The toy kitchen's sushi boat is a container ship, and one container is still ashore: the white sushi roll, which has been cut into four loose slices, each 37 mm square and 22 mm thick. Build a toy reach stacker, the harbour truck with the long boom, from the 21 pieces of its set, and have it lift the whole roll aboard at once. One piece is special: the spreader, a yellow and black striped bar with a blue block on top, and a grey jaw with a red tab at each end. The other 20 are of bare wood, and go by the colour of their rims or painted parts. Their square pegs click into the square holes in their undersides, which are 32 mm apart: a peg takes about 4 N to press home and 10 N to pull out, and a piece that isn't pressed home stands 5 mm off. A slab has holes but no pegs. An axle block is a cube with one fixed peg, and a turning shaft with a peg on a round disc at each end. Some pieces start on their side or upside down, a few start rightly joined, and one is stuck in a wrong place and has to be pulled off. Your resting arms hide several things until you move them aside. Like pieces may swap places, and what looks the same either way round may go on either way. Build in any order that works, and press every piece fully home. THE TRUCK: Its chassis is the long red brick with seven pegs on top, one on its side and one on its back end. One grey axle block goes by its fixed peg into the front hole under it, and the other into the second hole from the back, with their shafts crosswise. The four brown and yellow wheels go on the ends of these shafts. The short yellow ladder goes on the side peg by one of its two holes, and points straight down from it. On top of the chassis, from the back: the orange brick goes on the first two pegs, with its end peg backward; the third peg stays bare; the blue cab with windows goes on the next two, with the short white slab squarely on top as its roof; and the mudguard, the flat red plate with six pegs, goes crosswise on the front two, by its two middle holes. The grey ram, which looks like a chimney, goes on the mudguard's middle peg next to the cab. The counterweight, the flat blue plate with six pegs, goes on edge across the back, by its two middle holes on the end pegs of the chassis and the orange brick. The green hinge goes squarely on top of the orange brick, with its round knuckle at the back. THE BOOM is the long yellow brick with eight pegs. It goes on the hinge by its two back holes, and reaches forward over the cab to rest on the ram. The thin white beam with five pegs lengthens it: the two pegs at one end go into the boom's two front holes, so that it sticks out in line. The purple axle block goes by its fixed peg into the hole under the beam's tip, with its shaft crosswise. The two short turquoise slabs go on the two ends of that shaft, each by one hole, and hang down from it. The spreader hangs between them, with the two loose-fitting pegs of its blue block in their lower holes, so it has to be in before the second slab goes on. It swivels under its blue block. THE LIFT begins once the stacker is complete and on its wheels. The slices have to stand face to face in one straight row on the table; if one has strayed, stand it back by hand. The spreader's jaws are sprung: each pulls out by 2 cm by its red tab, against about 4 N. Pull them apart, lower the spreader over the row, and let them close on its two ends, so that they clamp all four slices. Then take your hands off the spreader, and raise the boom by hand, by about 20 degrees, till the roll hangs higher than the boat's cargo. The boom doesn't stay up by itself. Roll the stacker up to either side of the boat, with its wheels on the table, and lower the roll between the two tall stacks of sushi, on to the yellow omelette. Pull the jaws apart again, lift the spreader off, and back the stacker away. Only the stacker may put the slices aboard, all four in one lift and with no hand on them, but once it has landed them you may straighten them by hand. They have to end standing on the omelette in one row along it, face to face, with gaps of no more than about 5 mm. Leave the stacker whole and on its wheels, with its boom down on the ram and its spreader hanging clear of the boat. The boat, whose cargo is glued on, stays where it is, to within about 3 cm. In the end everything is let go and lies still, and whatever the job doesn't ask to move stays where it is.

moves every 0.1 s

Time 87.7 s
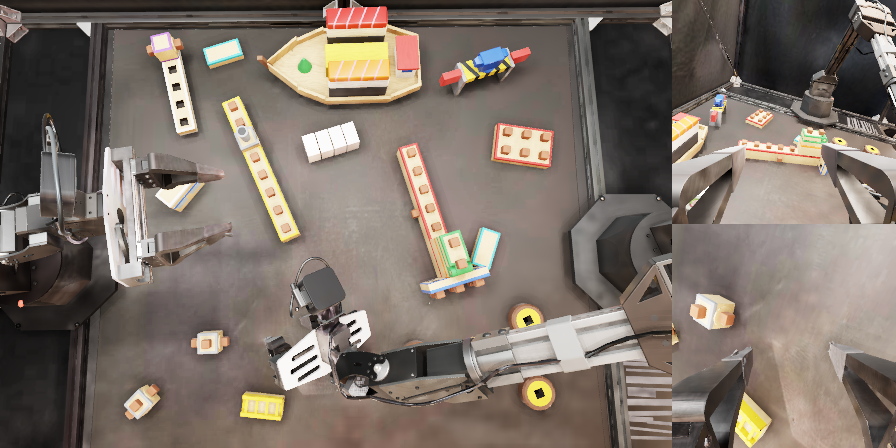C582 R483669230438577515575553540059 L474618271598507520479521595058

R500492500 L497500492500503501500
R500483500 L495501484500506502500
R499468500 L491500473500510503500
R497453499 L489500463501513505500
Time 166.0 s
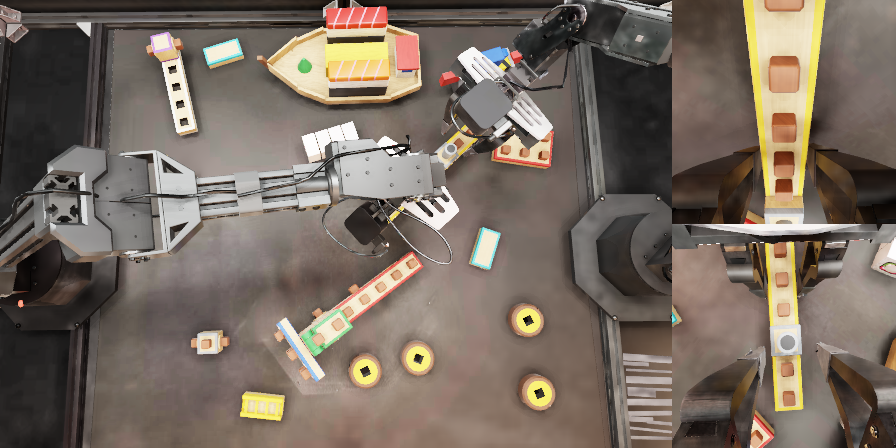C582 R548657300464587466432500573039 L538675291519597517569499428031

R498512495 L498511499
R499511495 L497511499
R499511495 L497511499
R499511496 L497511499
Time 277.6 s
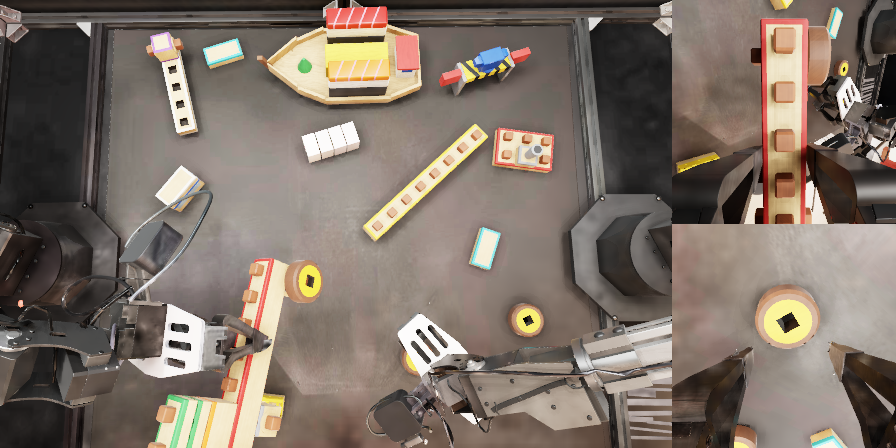C582 R540673221498600498434500575058 L481627233566575500425566498031

R502520499502500497500
R499515497501500497500
R497511496
R498509496
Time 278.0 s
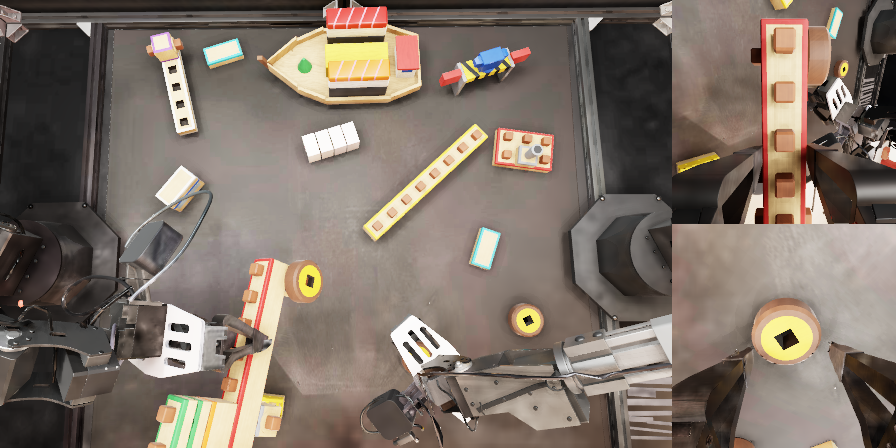C582 R538676220499600499434500575058 L481627233566575500425566498031

R498508496
R498507495
R500507495
R501507496
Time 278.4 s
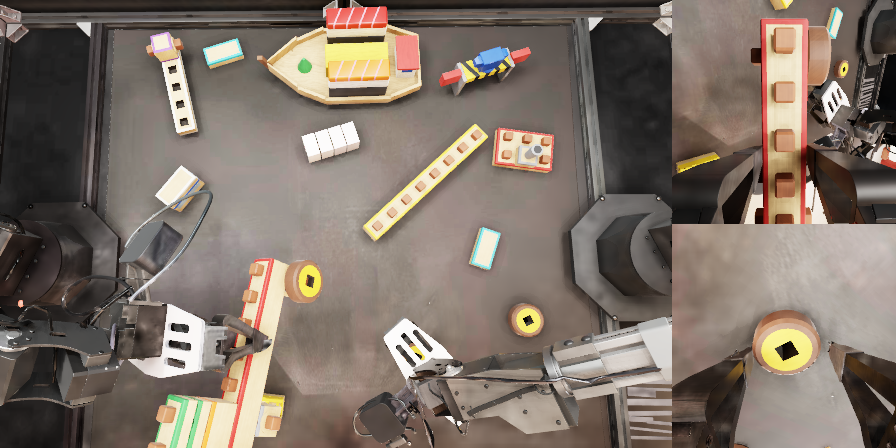C582 R536676219499600499434500575058 L481627233566575500425566498031

R502506495
R503506496
R505506497
R505506498
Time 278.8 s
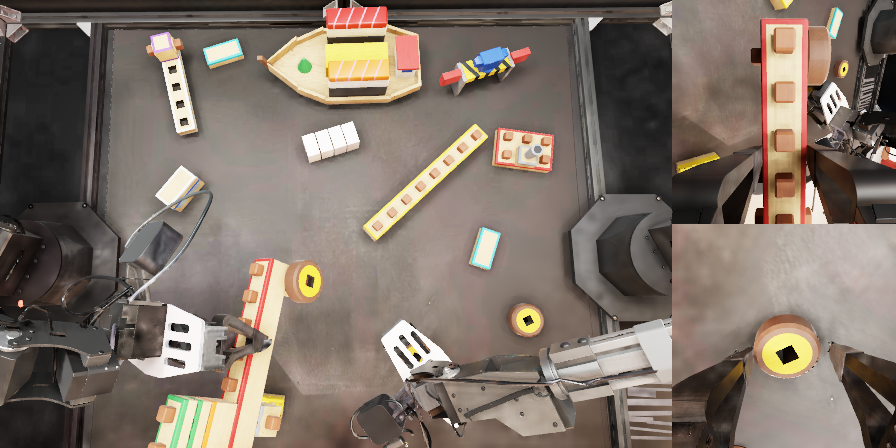C582 R535676219499600499434500575058 L481627233566575500425566498031

R505506498
R505506497
R505507498
R505506498
R505506498
R505506498
R505506498
R505506498
R504504498
R503503499
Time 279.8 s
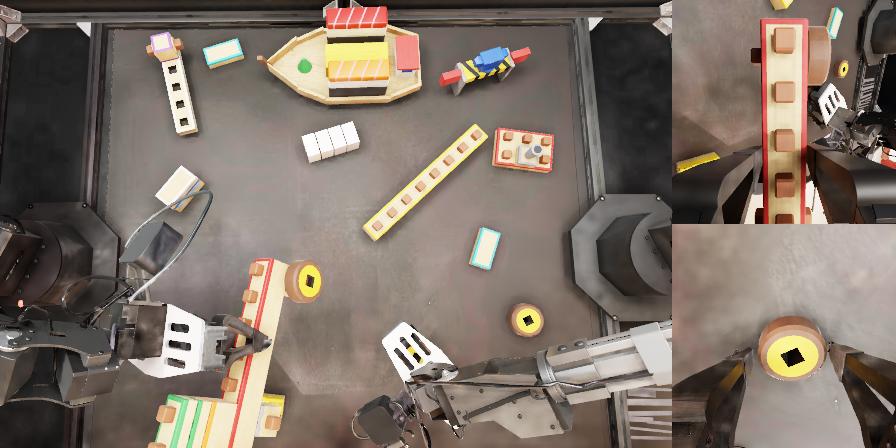C582 R536677218500600499434501575058 L481627233566575500425566498031

R502502500
hold
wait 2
R501501501500501500460
R501501501501500500460
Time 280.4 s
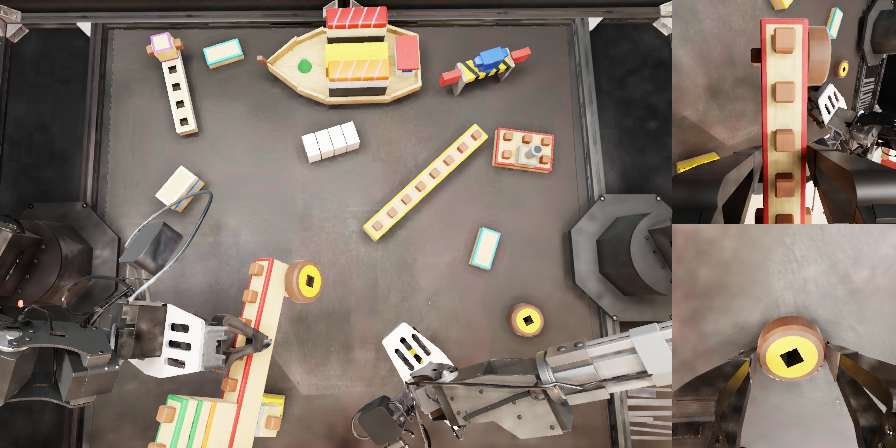C582 R536677218500600499434501576051 L481627233566575500425566498031

R501501501501500500460
R501501500500500500460
R501501501500500500460
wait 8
R501492501
R501484500
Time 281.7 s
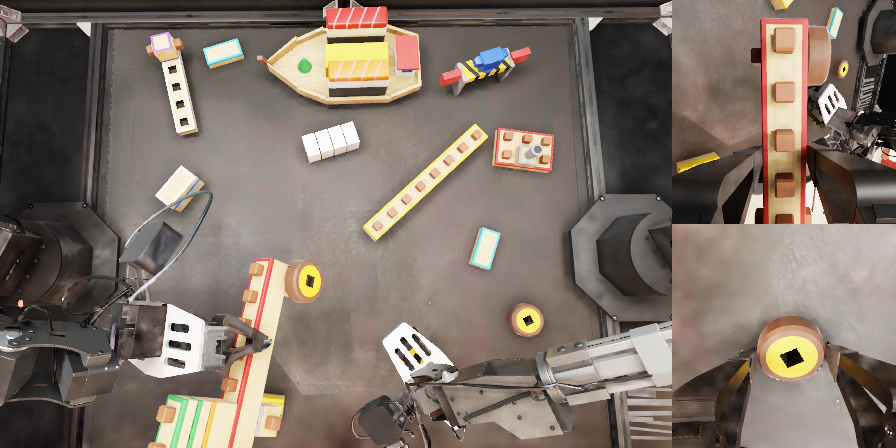C582 R537677218501600500435501576051 L481627233566575500425566498031

R496470499503495500490
R489458498504490501490
R484456496507484502490
R481458496508481503490
